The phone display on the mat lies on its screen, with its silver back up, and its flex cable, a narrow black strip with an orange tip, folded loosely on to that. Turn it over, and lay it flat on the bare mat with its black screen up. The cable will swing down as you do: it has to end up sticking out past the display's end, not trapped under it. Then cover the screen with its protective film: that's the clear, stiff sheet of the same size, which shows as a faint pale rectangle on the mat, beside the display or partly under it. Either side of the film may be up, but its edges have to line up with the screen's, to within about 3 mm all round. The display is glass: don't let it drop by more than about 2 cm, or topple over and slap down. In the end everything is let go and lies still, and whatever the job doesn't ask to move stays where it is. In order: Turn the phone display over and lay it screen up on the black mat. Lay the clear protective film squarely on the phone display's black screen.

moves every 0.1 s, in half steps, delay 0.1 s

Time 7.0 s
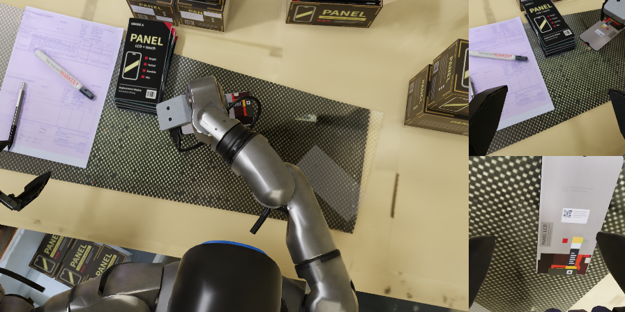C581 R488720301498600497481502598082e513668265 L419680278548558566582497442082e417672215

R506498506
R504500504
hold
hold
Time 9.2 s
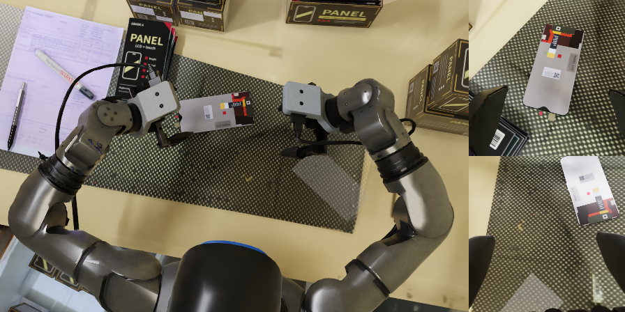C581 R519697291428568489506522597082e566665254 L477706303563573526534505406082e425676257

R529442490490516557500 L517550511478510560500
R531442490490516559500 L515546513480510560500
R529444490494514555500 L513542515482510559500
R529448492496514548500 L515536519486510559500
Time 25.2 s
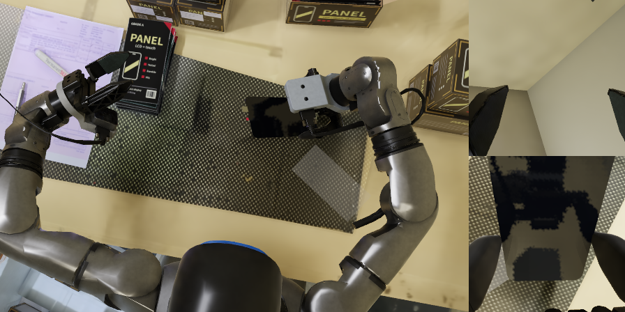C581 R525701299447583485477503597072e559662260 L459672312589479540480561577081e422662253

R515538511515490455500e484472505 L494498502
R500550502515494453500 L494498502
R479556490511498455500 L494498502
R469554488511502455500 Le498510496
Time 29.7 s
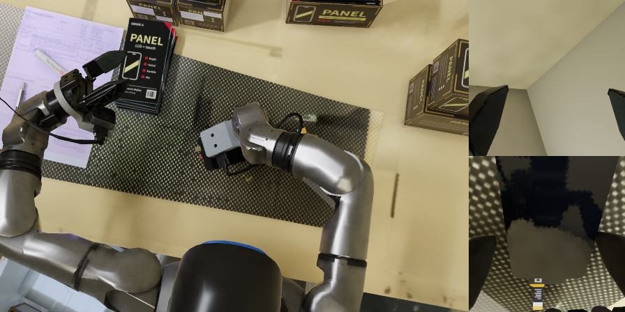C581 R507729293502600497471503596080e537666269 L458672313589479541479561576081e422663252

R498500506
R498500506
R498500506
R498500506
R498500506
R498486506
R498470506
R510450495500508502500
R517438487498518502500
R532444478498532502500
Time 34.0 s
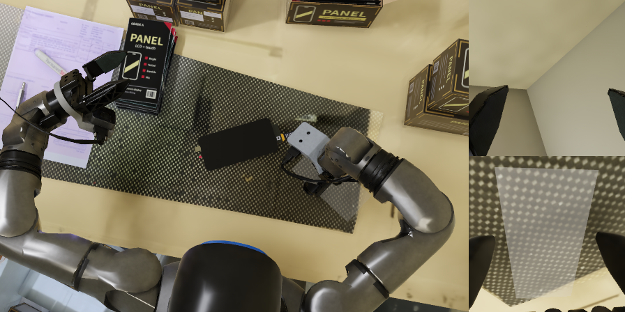C581 R542727277500600500570500572081e565662255 L458672313589479541479561576081e422663252

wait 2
R500506498
R500510498498498500500
R500514498
R502512500
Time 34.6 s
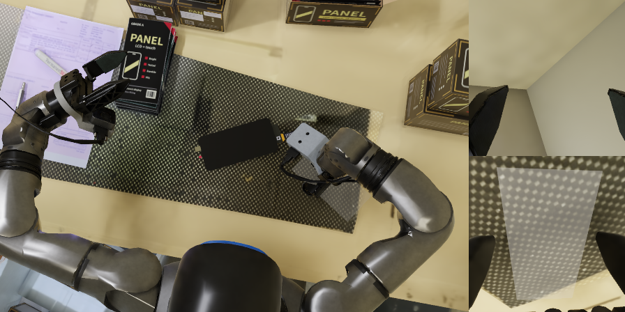C581 R542728277499600499569501572081e564663255 L458672313589479541479561576081e422663252

R502512500
R502510500
R502512500e496496502
R502510500e496494502
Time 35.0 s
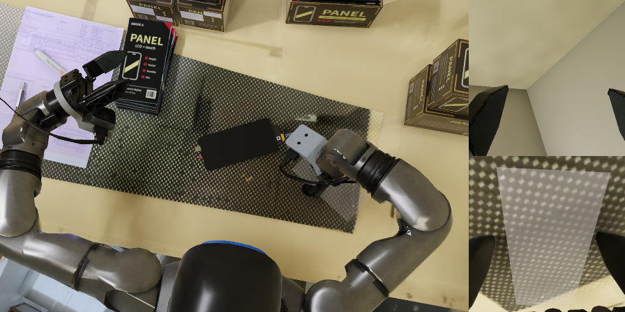C581 R542729277499600498568502573081e564663255 L458672313589479541479561576081e422663252

R500500500
hold
hold
hold
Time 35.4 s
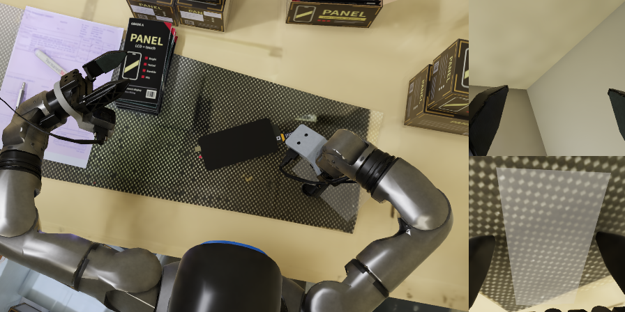C581 R542729277499600498568502573081e564662256 L458672313589479541479561576081e422663252

R500502500500500500486
R500504500500500500486
R500504500500500502491
R500502498
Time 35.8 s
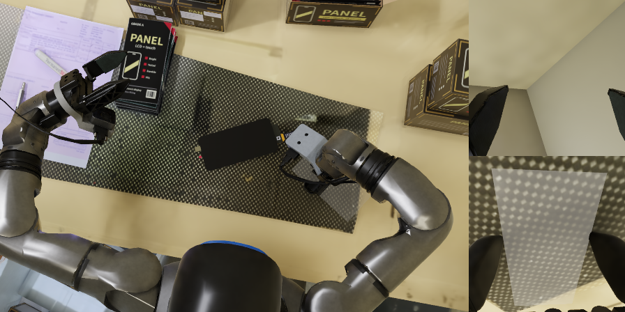C581 R542729277500600499568501573070e564662256 L458672313589479541479561576081e422663252

hold
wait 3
R498492498498498500500
R496480500
R480460503498488500500
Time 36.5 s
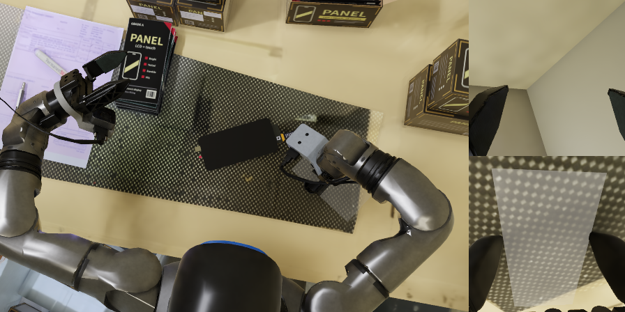C581 R542729277499600499568502573069e564662256 L458672313589479541479561576081e422663252

R465446513502478500500
R445446514500466500500
R437454517500462498500
R433464521502458498500
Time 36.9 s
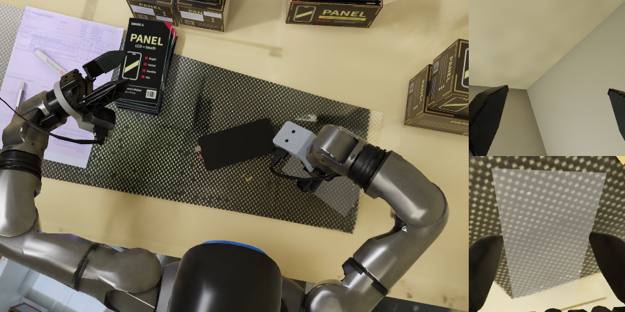C581 R535722278499600497557503582069e559658258 L458672313589479541479561576081e422663252

R436468525504460498500e442464524
R436478529504460500500e439464521
R436488527504460498500
R438498525502460498500
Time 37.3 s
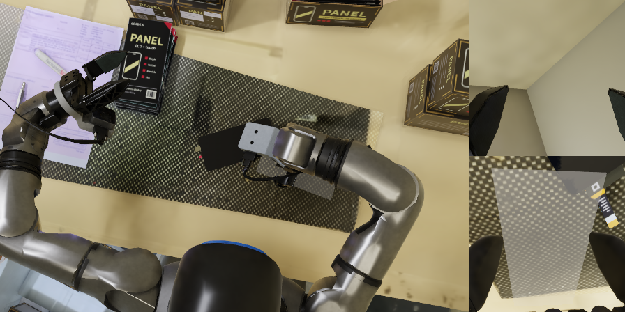C581 R522717281500600497533503594069e549653263 L458672313589479541479561576081e422663252

R436498529504458500500
R436498533506458500500
R434500533506458500500
R434506533506460500500
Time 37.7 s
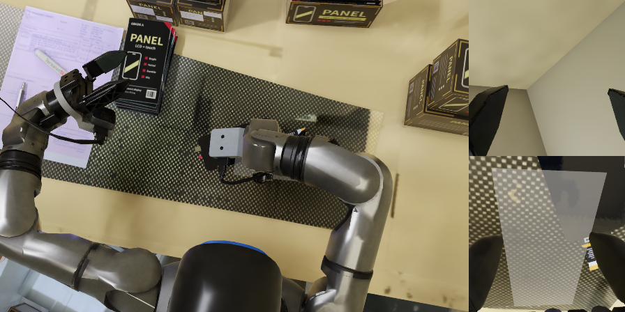C581 R510718283500600496506504600069e538652266 L458672313589479541479561576081e422663252

R434510535506460500500
R440514534506464500500
R446516534508466499500
R460514531508476499500
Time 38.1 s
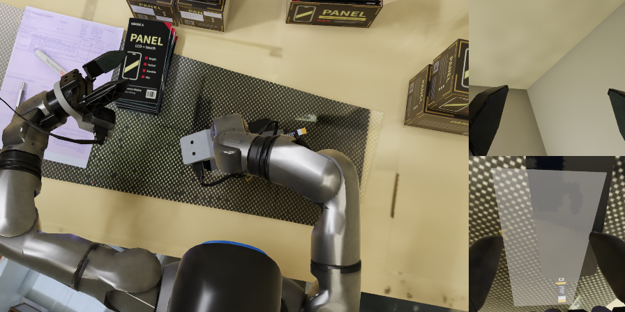C581 R498722286501600495481505598069e527655267 L458672313589479541479561576081e422663252

R472514524506482500500
R490504521506492500500
R499498516
R503496514
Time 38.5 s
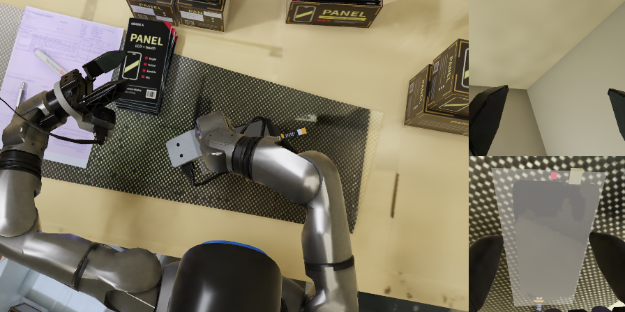C581 R492724288501600497470503595069e523657267 L458672313589479541479561576081e422663252

R505496512
R505496512
R505494512
R503496510
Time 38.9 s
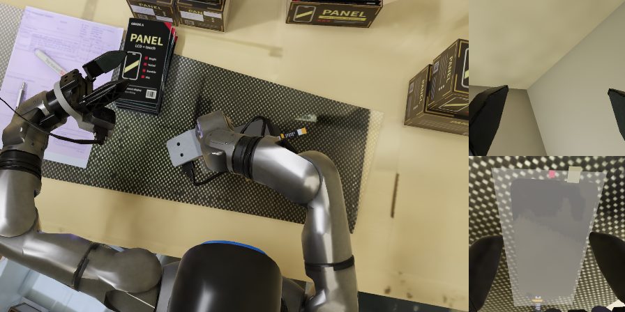C581 R493724289501600497470503595069e523657267 L458672313589479541479561576081e422663252

R503496508
R500496506
hold
hold
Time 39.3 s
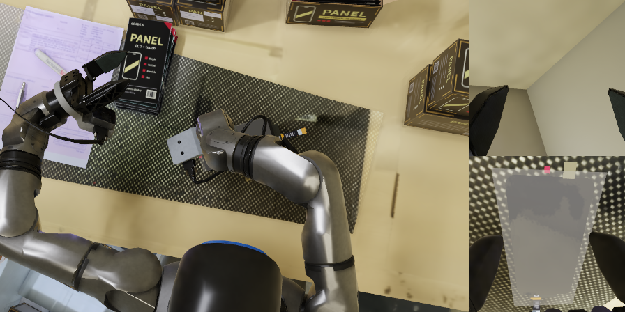C581 R493724290501600498471502596069e523657267 L458672313589479541479561576081e422663252

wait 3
R502504500
R506508502
R508512501500502502500
R508516501
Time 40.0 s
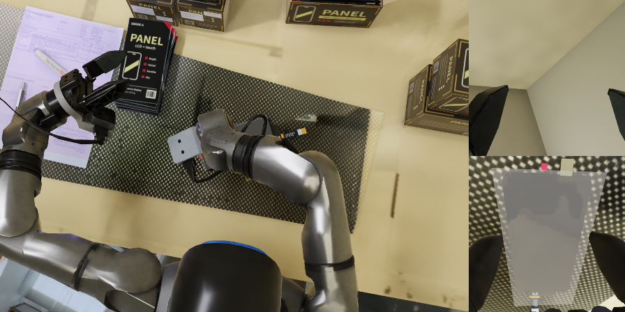C581 R493724290501600499471501596069e523657267 L458672313589479541479561576081e422663252

R508518499
R504514498
R502512498
R502512498
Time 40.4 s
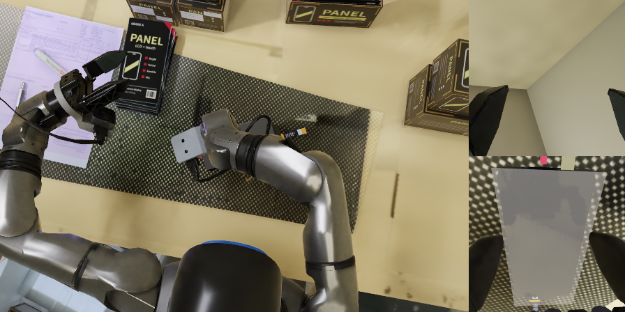C581 R494726290501600499471501596069e524658268 L458672313589479541479561576081e422663252

R502514498
R500514498
R500510498
R500508496
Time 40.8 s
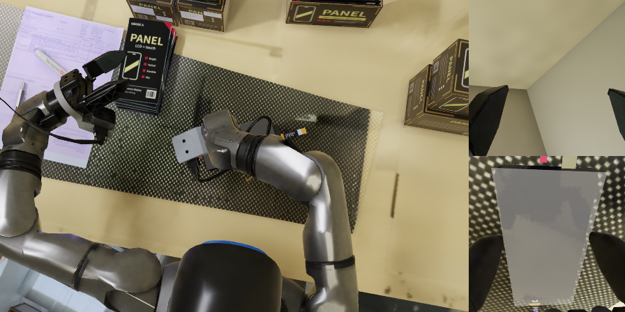C581 R495727291501600499472501596069e524659268 L458672313589479541479561576081e422663252

R500506496
R500506496
R500506496
R500506496
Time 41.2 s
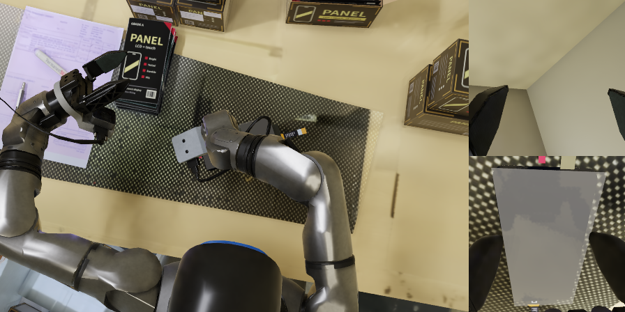C581 R495728291501600500472500596069e524659268 L458672313589479541479561576081e422663252

R500504496
hold
hold
hold
R500500498498500500513
